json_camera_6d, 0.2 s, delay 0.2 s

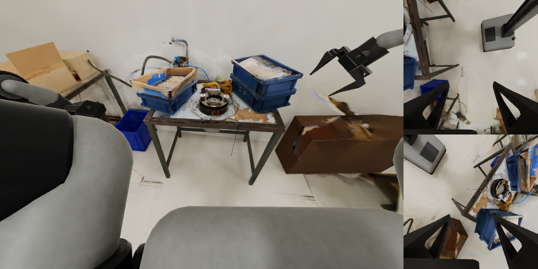R 402 -171 468, -41 43 81, -49 -85 20, 89. L -307 6 418, 29 60 75, -14 80 -58, 89. Base. Camera 607, 0 -70 -71
{"right": {"position": [0.402, -0.171, 0.468], "rotation": [-0.771, 0.312, -0.556, -0.491, -0.847, 0.204], "gripper": 0.089}, "left": {"position": [-0.307, 0.006, 0.418], "rotation": [0.945, -0.066, -0.320, -0.142, 0.800, -0.583], "gripper": 0.089}, "base": [0.000, 0.000, 0.000]}

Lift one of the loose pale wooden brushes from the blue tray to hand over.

{"right": {"position": [0.402, -0.171, 0.468], "rotation": [-0.771, 0.312, -0.555, -0.490, -0.847, 0.205], "gripper": 0.089}, "left": {"position": [-0.307, 0.006, 0.418], "rotation": [0.945, -0.066, -0.320, -0.142, 0.800, -0.583], "gripper": 0.089}, "base": [0.019, 0.005, -0.010]}
